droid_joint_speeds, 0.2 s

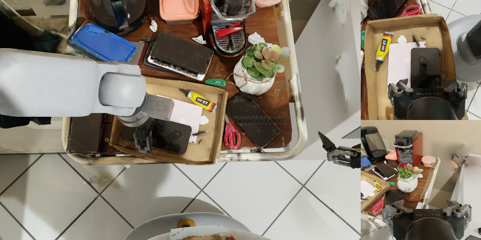R joints -121 73 70 134 19 -31 -37, 298 -339 166, 78 22 -59, 27 -96 0, 102. L joints -26 -60 104 -104 -46 31 25, 349 59 18, -4 -20 -98, -94 33 -3, 89. Camera 88 23 1002, 28 -2 -96, -8 -100 0

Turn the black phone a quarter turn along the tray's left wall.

[0.00, 0.00, 0.00, 0.00, 0.00, 0.00, 0.00, 0.00, -0.14, -0.10, 0.21, -0.03, -0.20, -0.12, -0.19, 0.40]
